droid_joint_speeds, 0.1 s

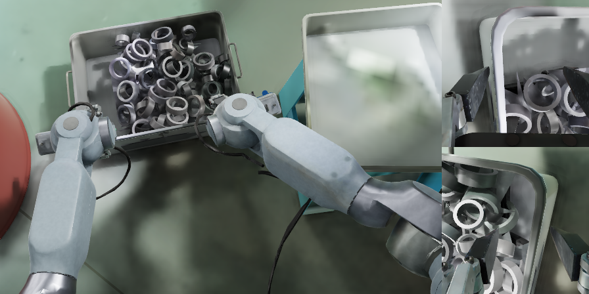R joints -26 82 -28 58 130 28 48, 600 -8 101, 45 8 -89, -86 -21 -46, 54. L joints 41 -71 -11 -65 -115 -13 -55, 601 265 103, 43 2 -90, 90 5 43, 73. Camera 105 61 1195, 36 -5 -93, -15 -99 0

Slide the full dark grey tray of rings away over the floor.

[0.00, 0.00, 0.00, 0.00, 0.00, 0.00, 0.00, 0.48, 0.00, 0.00, 0.00, 0.00, 0.00, 0.00, 0.00, 0.30]
